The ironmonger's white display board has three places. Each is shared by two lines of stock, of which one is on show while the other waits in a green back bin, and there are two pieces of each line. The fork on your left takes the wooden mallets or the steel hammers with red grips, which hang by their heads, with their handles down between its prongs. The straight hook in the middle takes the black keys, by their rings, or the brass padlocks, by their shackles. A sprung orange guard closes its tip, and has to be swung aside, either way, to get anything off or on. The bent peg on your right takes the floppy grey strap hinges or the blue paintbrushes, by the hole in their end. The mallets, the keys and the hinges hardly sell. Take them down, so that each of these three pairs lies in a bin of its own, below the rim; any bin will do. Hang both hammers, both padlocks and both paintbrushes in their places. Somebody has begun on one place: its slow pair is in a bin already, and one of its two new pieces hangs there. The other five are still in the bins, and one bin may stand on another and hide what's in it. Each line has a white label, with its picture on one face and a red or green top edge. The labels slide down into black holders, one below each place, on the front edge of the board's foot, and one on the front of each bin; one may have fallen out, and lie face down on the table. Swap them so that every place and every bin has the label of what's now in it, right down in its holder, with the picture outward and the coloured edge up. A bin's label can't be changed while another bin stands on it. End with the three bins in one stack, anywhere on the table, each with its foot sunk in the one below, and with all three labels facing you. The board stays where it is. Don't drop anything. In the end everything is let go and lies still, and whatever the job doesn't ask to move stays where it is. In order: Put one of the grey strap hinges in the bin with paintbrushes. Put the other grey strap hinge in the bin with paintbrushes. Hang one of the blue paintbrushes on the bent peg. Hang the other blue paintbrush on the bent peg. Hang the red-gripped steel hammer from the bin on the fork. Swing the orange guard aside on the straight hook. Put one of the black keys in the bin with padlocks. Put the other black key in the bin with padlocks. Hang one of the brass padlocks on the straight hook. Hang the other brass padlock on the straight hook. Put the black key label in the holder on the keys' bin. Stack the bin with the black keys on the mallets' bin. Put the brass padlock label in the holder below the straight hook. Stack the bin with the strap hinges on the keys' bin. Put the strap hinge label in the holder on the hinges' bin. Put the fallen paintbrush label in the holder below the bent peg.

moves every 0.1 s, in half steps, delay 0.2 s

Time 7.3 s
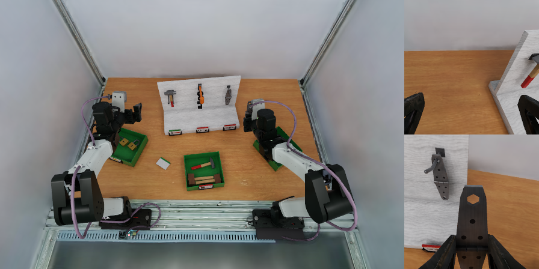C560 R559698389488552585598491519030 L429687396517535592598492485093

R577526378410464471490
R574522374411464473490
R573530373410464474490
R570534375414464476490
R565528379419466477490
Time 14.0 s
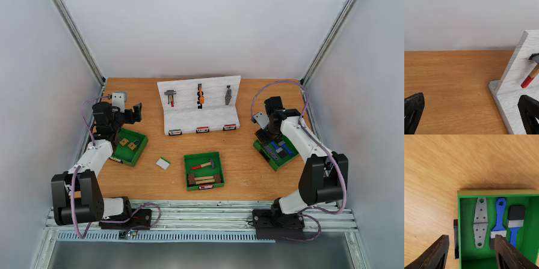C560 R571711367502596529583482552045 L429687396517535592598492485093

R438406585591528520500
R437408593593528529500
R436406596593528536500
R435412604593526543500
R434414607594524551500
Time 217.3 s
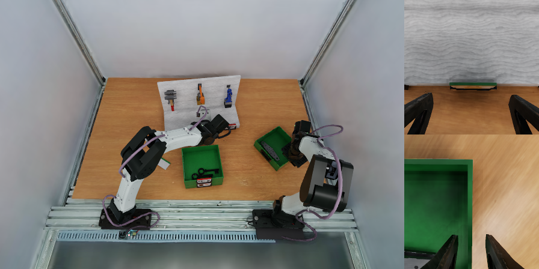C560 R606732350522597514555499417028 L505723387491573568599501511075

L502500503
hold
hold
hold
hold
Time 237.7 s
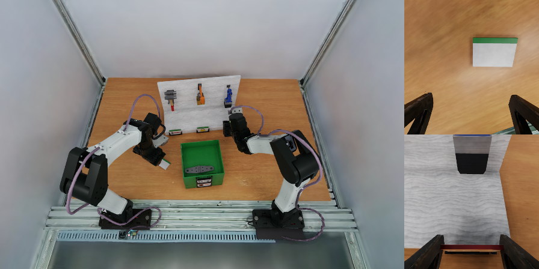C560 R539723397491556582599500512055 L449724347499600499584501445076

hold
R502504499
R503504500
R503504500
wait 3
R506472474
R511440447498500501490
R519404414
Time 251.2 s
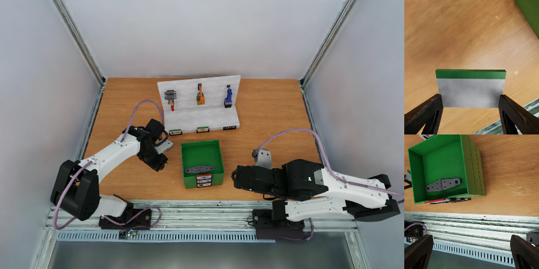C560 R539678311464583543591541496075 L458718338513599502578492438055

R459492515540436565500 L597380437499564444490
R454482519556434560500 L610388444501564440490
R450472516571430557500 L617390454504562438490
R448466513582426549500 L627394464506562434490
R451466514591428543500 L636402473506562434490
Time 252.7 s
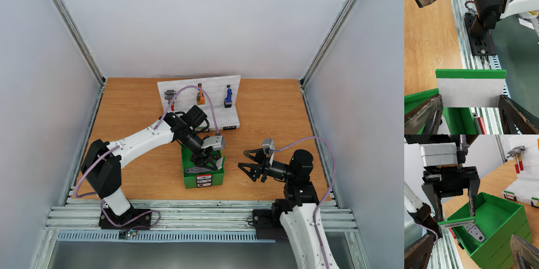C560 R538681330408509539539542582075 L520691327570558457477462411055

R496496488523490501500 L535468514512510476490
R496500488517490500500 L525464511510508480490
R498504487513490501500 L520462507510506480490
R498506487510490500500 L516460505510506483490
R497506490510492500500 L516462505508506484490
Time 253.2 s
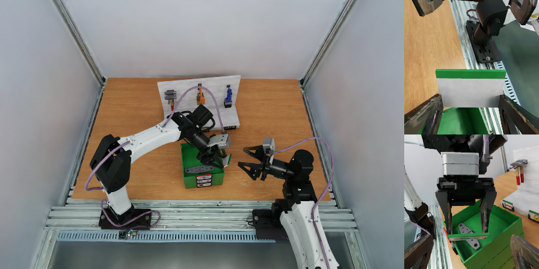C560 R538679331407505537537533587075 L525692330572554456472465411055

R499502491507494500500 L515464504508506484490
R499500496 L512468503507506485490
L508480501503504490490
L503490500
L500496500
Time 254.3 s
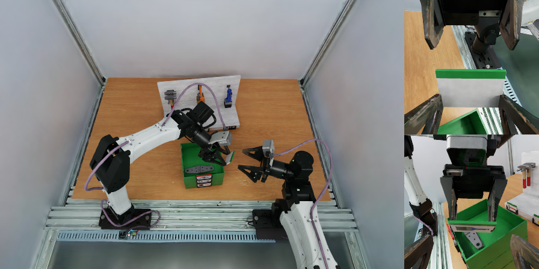C560 R537680329406503533532528590075 L527687330575550456467470410055

R465498530496510501500
R467500529494510499500
R469496525496506501500
R477494516
R488488511500504503500
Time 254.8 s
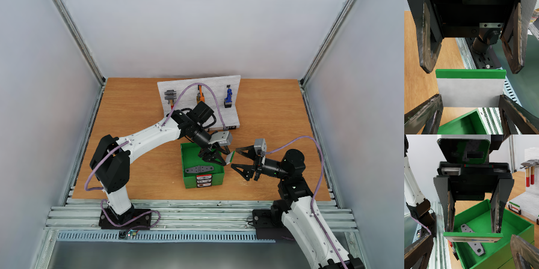C560 R531682331405506532532529590075 L527687330575550456467470410055

R496484508
R499482506
R498484504
R498486504
R498486504
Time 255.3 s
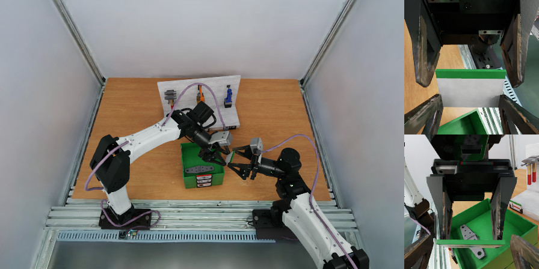C560 R529682332406507532533530590075 L527687330575550456467470410055

R498486504
R500488503
R500490503
R500492500
R500492500
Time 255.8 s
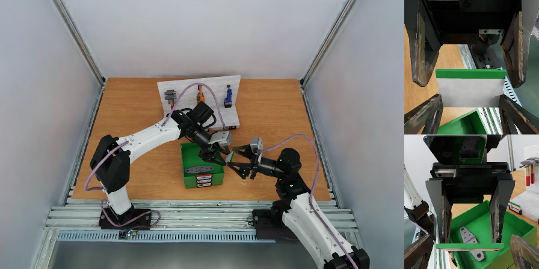C560 R529682332406506533534531589075 L527687330575550456467470410055

R500494500
R500494500
R500494500
R500494500
R500494500
R500496500
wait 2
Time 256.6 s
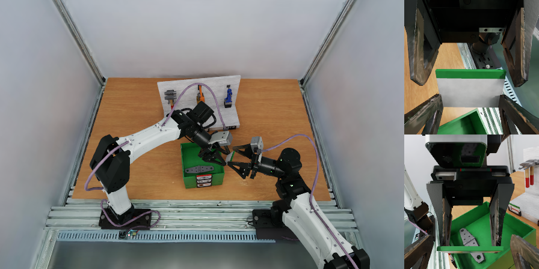C560 R529681332406505534534530589075 L527687330575550456467470410055

hold
hold
R499500498499500498460
R500500500499500498460
R500502500499500498460
R500502500499500498460
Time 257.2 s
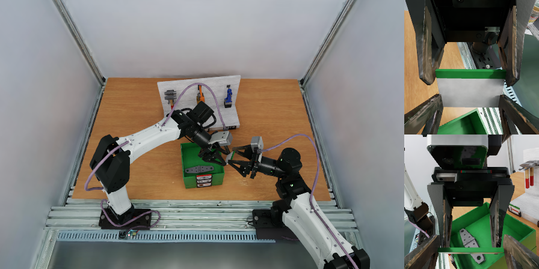C560 R529680332406505534533530589058 L527687330575550456467470410055

R500502500499500498460
R500502500500500500460
hold
hold
hold
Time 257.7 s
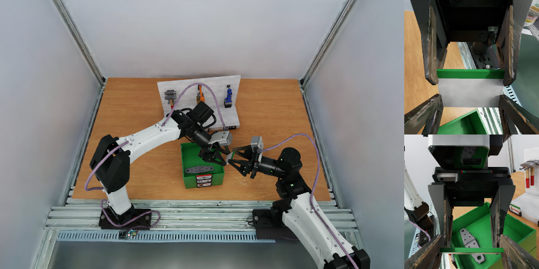C560 R529680332406505533533530589055 L527687331575550456467470410055

hold
L498502501501500502522
L500502500501500502522
L500502500501500502521
hold
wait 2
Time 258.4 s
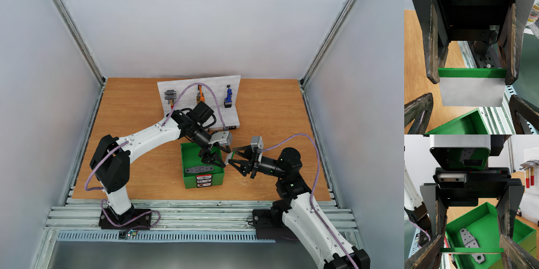C560 R529680332406505533533530589055 L527687331575551457468471410075

hold
R500504500
R500506500
R500506500 L486488508
R500506500 L473480517
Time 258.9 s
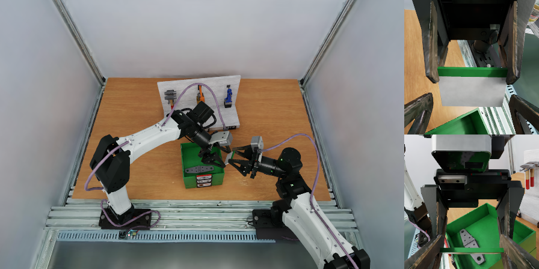C560 R529680332406505534533529590055 L527687331574551457467471410075

R500508500 L462470523
R500508500 L458458533
R530526530494514492490 L430458536507480490500
R557542562492526486490 L408464533512464489500
R584568602490544475490 L381470527517446485500
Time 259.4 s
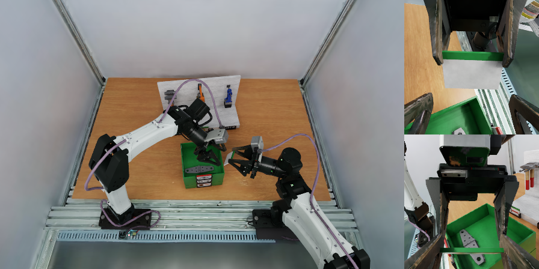C560 R529680332406505534534529590055 L522686333573553457469469410075

R590582617485550469490 L376456533527434483500
R575586626487552462490 L381458547533428481500
R565578641492556459490 L384468555533424484500
R545566657497564455490 L383478560531424488500
R531556672503570453490 L380482560529422489500
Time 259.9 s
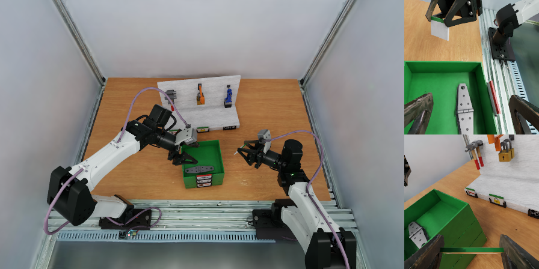C560 R543697351422525557562535570055 L498683335585551489499479402075

R509544679510574453490 L376480558529422489500
R500528688514578455490 L374482555527424490500
R494510672517574463490 L386482548525432490500
R492494652519568471490 L399484544521440492500
R496480617519558481490 L421488535517454493500
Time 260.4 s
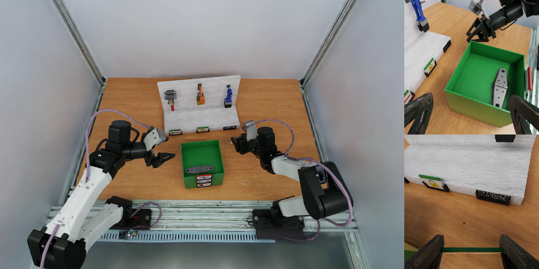C560 R542720376456554571589517542055 L474682342582544537544494410075

R495476592517548485490 L435488533514462495500
R496476570513538491490 L450488526512470496500
R495478558511530495490 L459490525509476496500
R499478540508522497490 L471490518509482496500
R504478526506514498490 L480488517508488497500
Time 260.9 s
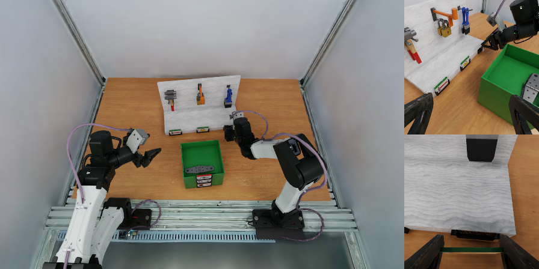C560 R539724393483555581598502519055 L460681345570538560566499425075

R504476519504510499490 L489488515509492499500
R502476516506508501490 L491488514509494499500
R500476517506506501490 L491488514509494499500
R499476516506506501490 L491488514507494500500
R498478514506504501490 L492488513506494498500
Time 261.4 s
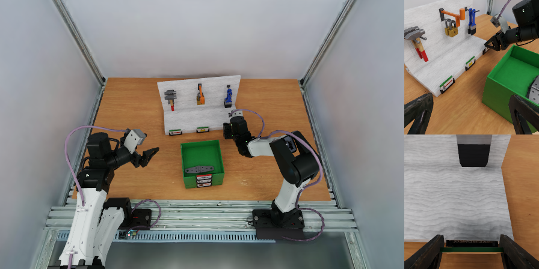C560 R539724395489555583599501513055 L458681346568537564569499427075

R499486508 L494492509504496499500
R498494501 L495494506
L497500502
hold
R498496501
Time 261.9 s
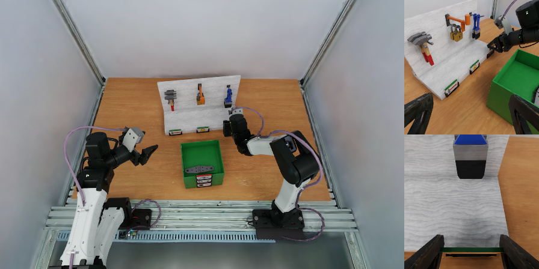C560 R539722397491553584599500511055 L457679348567534566570501429075

R498496501
R498496501
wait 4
R503502500499500498490
R506508501
R504510502
R505512504496500498490
R505512504
R505512504
R506514501
R506516498
R504516499
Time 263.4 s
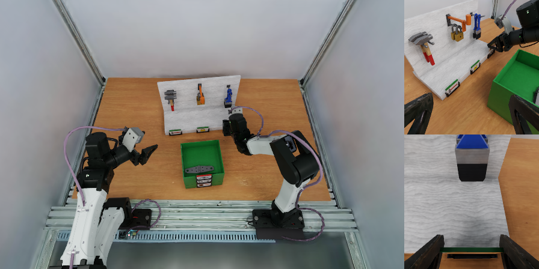C560 R539721398491553584599500511055 L457679348566534567571501429075

R502514499
R500508500
hold
hold
hold
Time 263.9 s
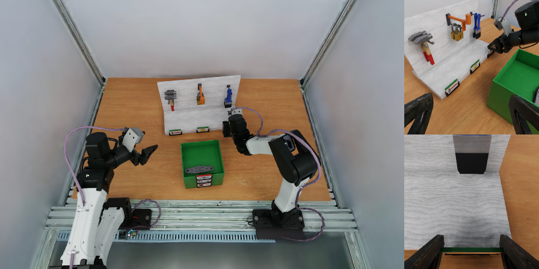C560 R539724397491555583599499511055 L457679348566534566571501429075

R500504500
R502510499497500500490
R500512497
R500512497
R500508497
R500508497
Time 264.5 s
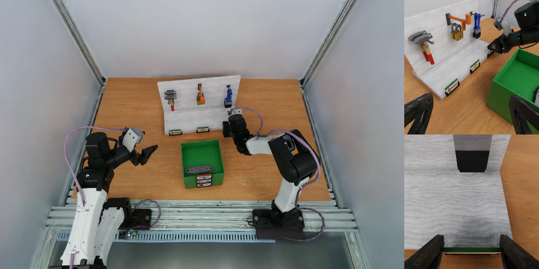C560 R539724397491555583599500511055 L457679348566534566571501429075

R500508497
R500508497
R500508497
R500508497
R500506497
R500504497
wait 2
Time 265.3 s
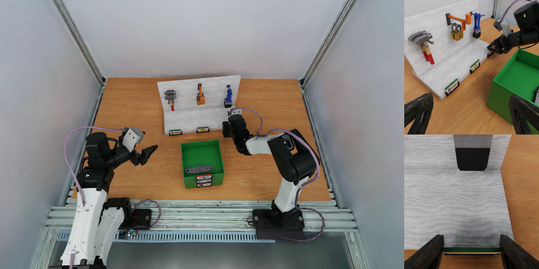C560 R539725397491556583599499511055 L457679348566534566571501429075

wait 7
R500508500
R501512502503498500490
R501518502
R500522500
R500514500
R500510500
R500510500
R500508500
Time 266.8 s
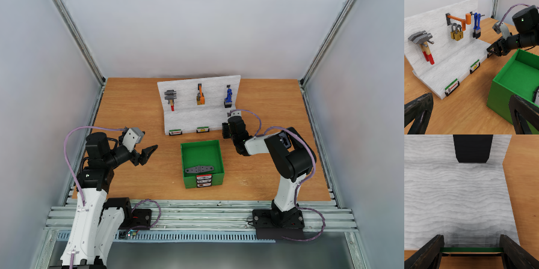C560 R539728398491556583599500511055 L457679348566534566571501429075

R500504500
hold
hold
R502500499503498500521
R500500497503498500521
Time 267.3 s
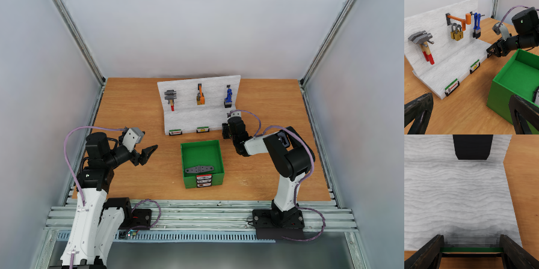C560 R539729398491555583599500511055 L457679348566534566571501429075

R500500500503498500521
hold
hold
R501496502
hold
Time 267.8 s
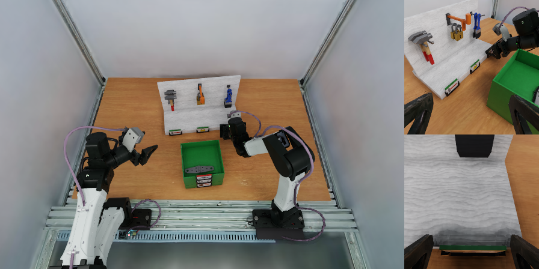C560 R538730398490555583599500512075 L457679348566534566571501429075

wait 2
R501484487
R498470474497502500500
R500456463
R505438459
R520426449
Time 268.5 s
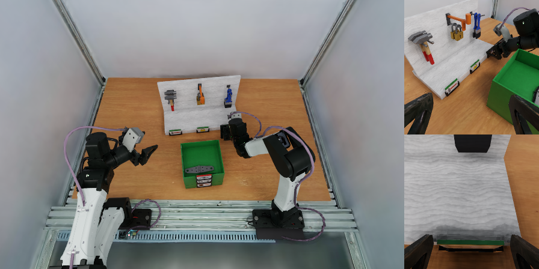C560 R539730396490556582599499512075 L457679348566534566571501429075

R539430437
R551438434496506498500
R550442436494506499500
R535466457493504498500
R526494471490504497500
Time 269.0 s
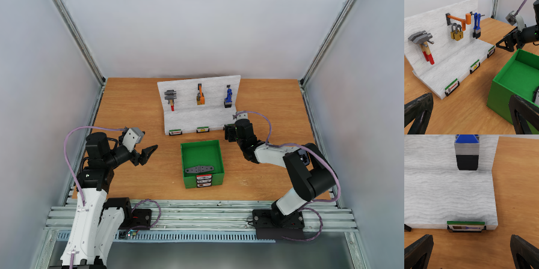C560 R543715387489553584599501513075 L457679348566534566571501429075

R514514482489502495500
R507520485489502495500
R505512489493502498500
R504508492494502499500
R502506493
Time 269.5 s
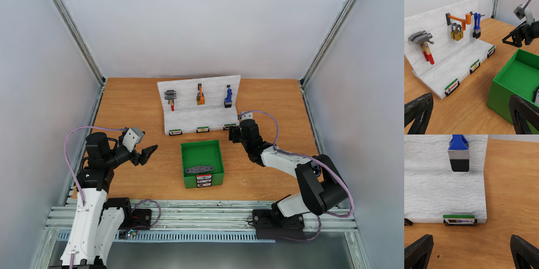C560 R546712384490554584599500512075 L457679348566534566571501429075

R502502496
hold
R502496499
R501494502
R501494502
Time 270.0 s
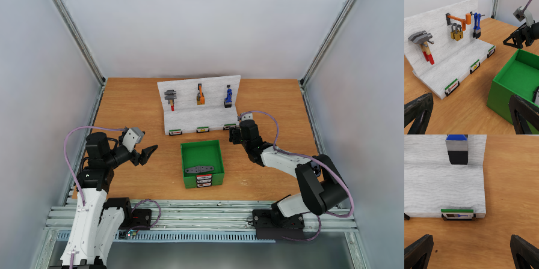C560 R547714383491556582599499512075 L457679348566534566571501429075

R501494502
R501494502
R501494502
R501496502
hold
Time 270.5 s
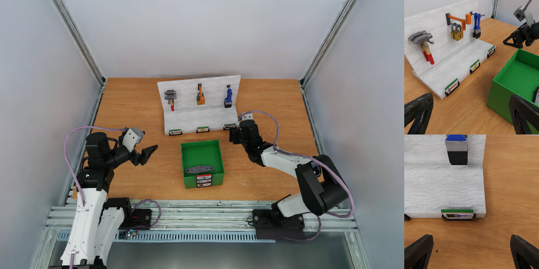C560 R547713383491556582599500511075 L457679348566534566571501429075

hold
hold
hold
hold
hold
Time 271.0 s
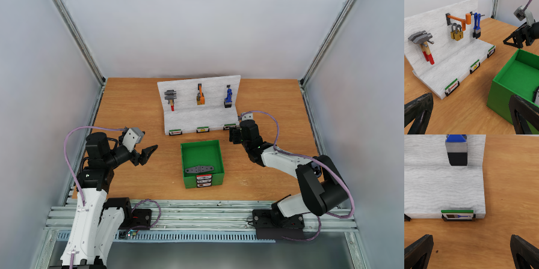C560 R547713383491556582599500511075 L457679348566534566571501429075

hold
hold
hold
hold
hold
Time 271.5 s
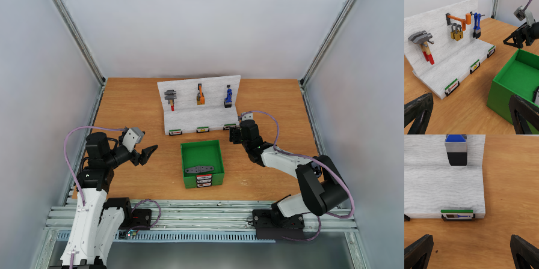C560 R547713383491556582599500511075 L457679348566534566571501429075

hold
hold
